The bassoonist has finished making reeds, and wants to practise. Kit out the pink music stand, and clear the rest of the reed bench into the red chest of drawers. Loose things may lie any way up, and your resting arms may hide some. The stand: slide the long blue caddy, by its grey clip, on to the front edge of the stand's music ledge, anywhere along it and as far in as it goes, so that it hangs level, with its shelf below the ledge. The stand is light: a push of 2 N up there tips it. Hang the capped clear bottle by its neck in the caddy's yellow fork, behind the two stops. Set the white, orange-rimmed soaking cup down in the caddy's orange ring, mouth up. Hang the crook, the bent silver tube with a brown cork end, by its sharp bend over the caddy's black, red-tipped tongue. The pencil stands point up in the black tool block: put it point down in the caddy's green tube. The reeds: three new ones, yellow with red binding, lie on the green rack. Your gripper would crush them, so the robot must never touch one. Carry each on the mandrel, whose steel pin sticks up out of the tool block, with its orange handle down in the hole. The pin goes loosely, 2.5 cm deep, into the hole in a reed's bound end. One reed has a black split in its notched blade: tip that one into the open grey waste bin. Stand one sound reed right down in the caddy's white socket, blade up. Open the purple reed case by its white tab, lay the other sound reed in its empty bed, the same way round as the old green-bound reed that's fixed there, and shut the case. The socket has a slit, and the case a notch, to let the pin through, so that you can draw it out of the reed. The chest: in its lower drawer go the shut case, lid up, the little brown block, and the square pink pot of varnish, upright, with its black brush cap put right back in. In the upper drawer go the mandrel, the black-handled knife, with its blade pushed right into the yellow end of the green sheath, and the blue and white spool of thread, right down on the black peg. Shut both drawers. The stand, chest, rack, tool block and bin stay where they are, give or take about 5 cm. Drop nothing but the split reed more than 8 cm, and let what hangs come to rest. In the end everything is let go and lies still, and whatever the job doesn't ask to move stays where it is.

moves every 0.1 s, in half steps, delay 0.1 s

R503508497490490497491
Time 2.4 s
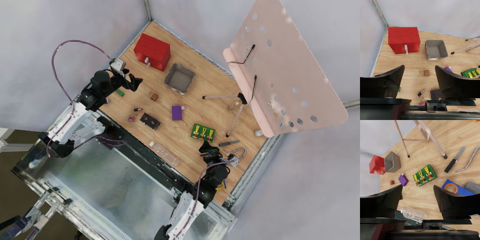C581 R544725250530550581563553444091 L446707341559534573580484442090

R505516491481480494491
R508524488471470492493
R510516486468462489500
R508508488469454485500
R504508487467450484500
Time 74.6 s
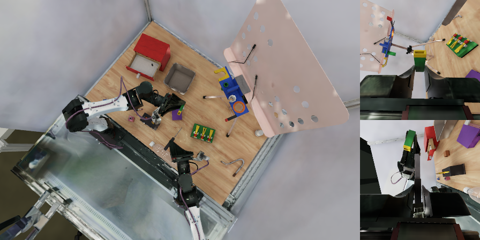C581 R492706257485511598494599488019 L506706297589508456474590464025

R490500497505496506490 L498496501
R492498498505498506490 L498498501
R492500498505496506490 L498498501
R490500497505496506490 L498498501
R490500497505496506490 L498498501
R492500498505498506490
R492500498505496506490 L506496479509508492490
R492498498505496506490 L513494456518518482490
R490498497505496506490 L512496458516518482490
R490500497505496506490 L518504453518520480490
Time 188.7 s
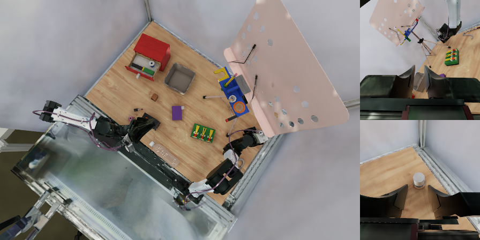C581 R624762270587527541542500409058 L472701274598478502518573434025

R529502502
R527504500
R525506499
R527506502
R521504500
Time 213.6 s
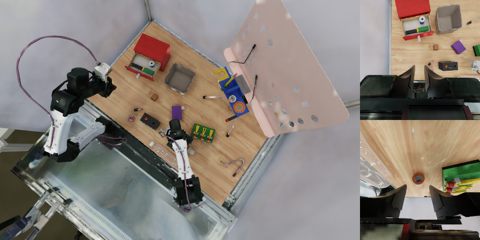C581 R511760248510599488560504580066 L422701325545565561581499441025

R514522487504492499500
R513520498506494500500
R508516509511496499500
R507514512511496499500
R507514512508498500500
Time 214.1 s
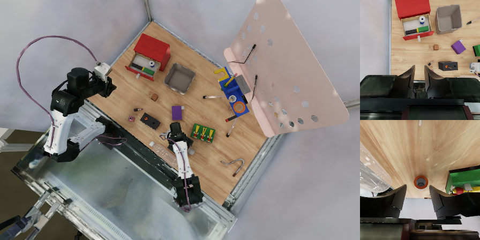C581 R512766244510599487558505581066 L422701325545565561581499441025

R507512510506498500500
R507508510506498500500
R508512507
R509514505
R509512505
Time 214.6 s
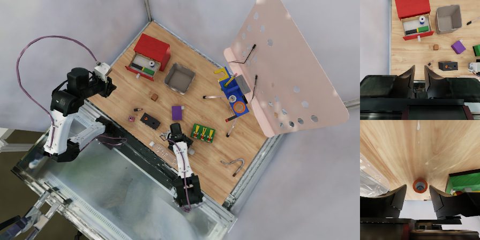C581 R512769244510599489558503582066 L422701325545565561581499441025

R509506505
R508502507
R507500506
R507500504
R508500502
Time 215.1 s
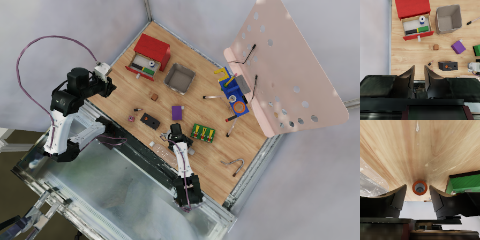C581 R512770245510599490558503582066 L422701325545565561581499441025

R508500502
R508500502
R508500502
R508500502
R508500502
R506500502
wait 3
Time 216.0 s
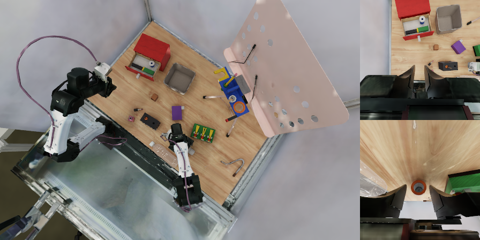C581 R513770245511599490557502582066 L422701325545565561581499441025

R500500500500500500460
R500500500500500500460
R500500500500500500460
R500500500500500500460
R500500500500500500460
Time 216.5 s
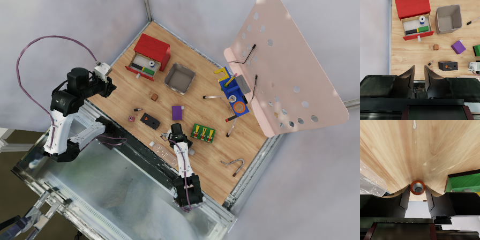C581 R513770245511599490557502582042 L422701325545565561581499441025

R500500500500500500460
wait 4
R500474500
R500446500
R516420509502502501490
R532398520506504500490
R558390521515510498490
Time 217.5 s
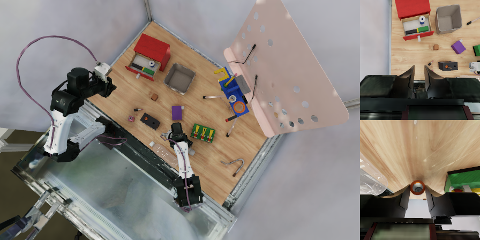C581 R514765246511599489558503582042 L422701325545565561581499441025

R575392514520514495490
R580390498524520495490
R576384495533524493490
R564380494540526493490
R557380492542528491490
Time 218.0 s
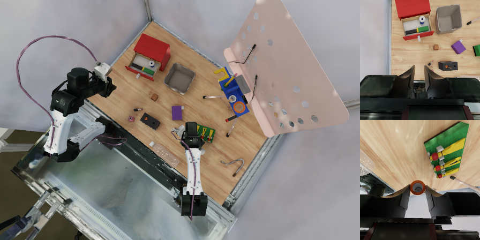C581 R528748248512599503569490572042 L422701325545565561581499441025

R548382493543530494490
R544388492543532494490
R540390493545536496490
R535390494545536496490
R532388497547538497490
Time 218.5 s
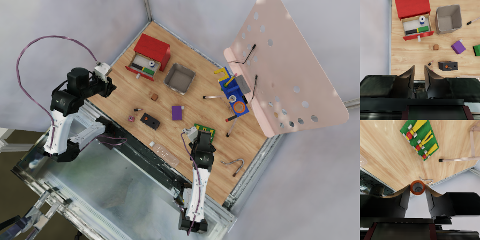C581 R538729246518595524579471554042 L422701325545565561581499441025

R532388499548538499490
R531388501550538500490
R529388500552538501490
R526388505553536503490
R524386511555536504490
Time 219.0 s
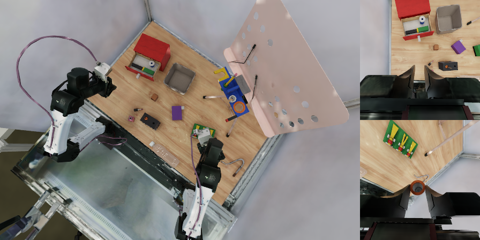C581 R546712244528587541587459527042 L422701325545565561581499441025

R522384517558534507490
R520384523560532507490
R520382531562530508490
R520374539565528506490
R520370552569528508490
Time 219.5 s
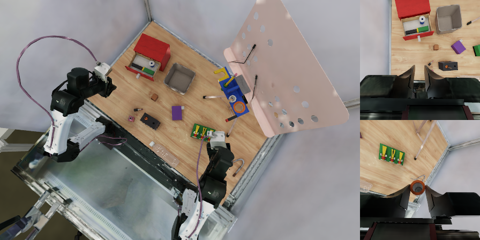C581 R552696244538575554590457497042 L422701325545565561581499441025

R522370561570526510490
R526376574569524514490
R528376583569522514490
R527370600570516516490
R526368612572514517490
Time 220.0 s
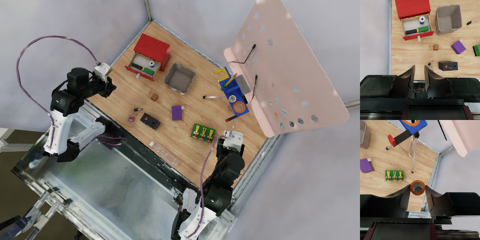C581 R558678252545559567589466469042 L422701325545565561581499441025

R523378613568508518490
R517392611562502516490
R513400606556498514490
R506412579547496510490
R504416580545492509490
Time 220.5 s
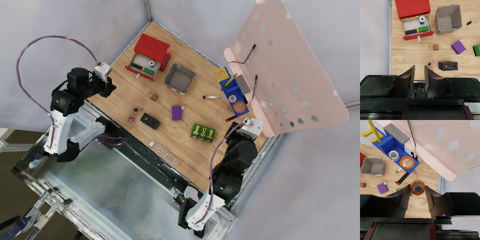C581 R564666270545545577589484457042 L422701325545565561581499441025

R502420584543488510490
R503416595543486509490
R503426582538488507490
R499442575533486508490
R494446563529486507490
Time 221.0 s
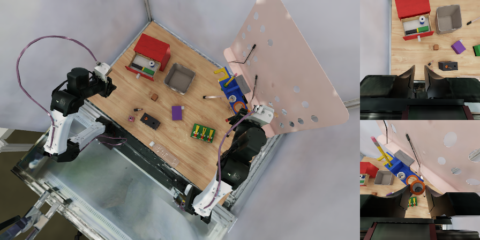C581 R567662285539539584591496459042 L422701325545565561581499441025

R491442560530486505490
R491442554529486502490
R489458536525490501490
R487466523523492500490
R485470514521492498490
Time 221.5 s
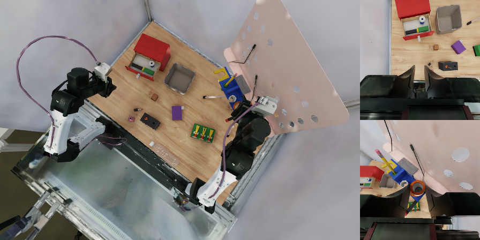C581 R568662292535536587593501462042 L422701325545565561581499441025

R483466508521494498490
R482472505519494499490
R481478507516494501490
R481482507515494500490
R483482508514494502490
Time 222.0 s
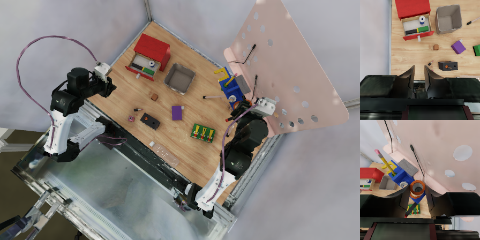C581 R568662293535531588593501462042 L422701325545565561581499441025

R483482508512494503490
R485482508510494503490
R483482509510492503490
R483482508510492503490
R483482508510494503490
R483482509510494503490
R483482508510494503490
R483482508510494503490
R485482508510494503490
R485482508510494503490
R485482508510494503490
R483482508510494503490
R483482508510494503490
R486482506510494503490
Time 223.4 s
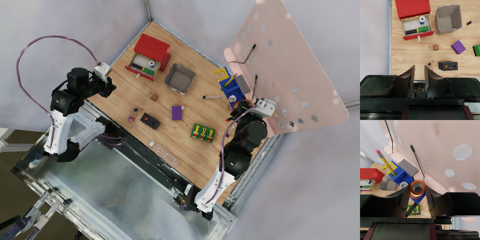C581 R568662293535530589593501462042 L422701325545565561581499441025

R486482504508494502490
R486482504508494502490
R484482504508494502490
R486482504508494502490
R486482504508494502490
R486482504508494502490
R486482504508494502490
R486482504508496502490
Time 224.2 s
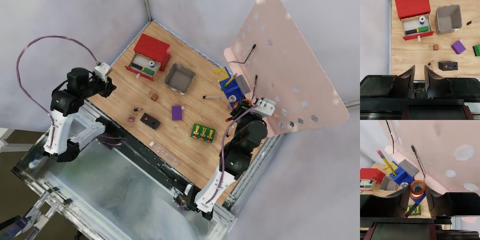C581 R567662293534530589593502463042 L422701325545565561581499441025

R486482504508496502490
R486482504508496502490
R489482503508496502490
R489482503508496500490
R489482503508496500490
R489482503508496500490
R489482503508496502490
R489482501508496502490
R487482502508496502490
R487482502506496502490
R487482502506496502490
R487482500506496502490
R487482500508496502490
R487482500508496502490
R487482500506496502490
R487482502506496502490
R487482502506496500490
R487482500506496500490
R489482501506496502490
R489482501506496502490
R489482501506496502490
R487482500506496502490
R487482500506496500490
R487482502506496500490
R487482502506496502490
R489482501506496502490
R489482501506496500490
R489482501506496502490
R487482500506496502490
R484480497507494496490
R480480496509492492490
R482480497509492492490
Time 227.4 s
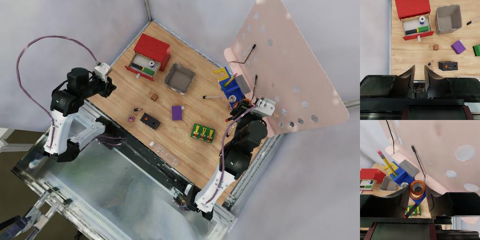C581 R567662294534529589593502463042 L422701325545565561581499441025

R484478497508492494490
R486480498506494495490
R485480500506494495490
R485480500506494495490
R488480499506494495490
R488480499506494495490
R488480499506494495490
R488480499506494495490
R488480499506494495490
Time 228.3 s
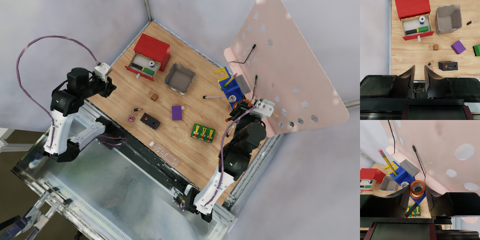C581 R567662293534528590593501464042 L422701325545565561581499441025

R488480499506494495490
R490480499507496496490
R492480498507498498490
R494480498507498498490
R494480498507498498490
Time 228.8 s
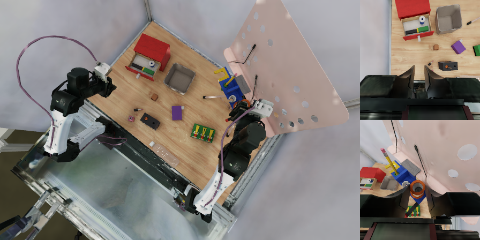C581 R566662293532528590594501466042 L422701325545565561581499441025

R496480499507500498490
R496480499505500497490
R496480499505500497490
R497480497505500497490
R499480498507500498490
R499480498505500497490
R498480499505500497490
R499480498505500497490
R499480498505502497490
R499480498505502497490
R499484498505502497490
R499488498505502497490
R497492497506500495490
R498494499507500496490
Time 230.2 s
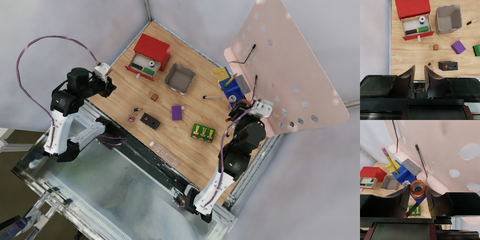C581 R565663293531529591594501467042 L422701325545565561581499441025

R498492499507502496490
R500488500508502494490
R500484500510502495490
R498480499510502493490
R498478499512502493490
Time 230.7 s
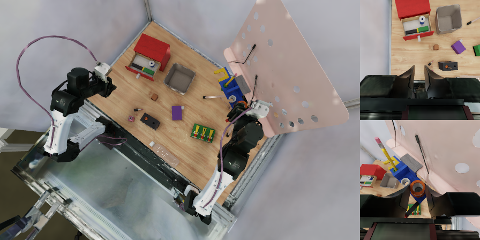C581 R565667293530531590595502468042 L422701325545565561581499441025

R499478502512502493490
R498480501510502493490
R498482501510502495490
R498484501510502495490
R498484501510502493490
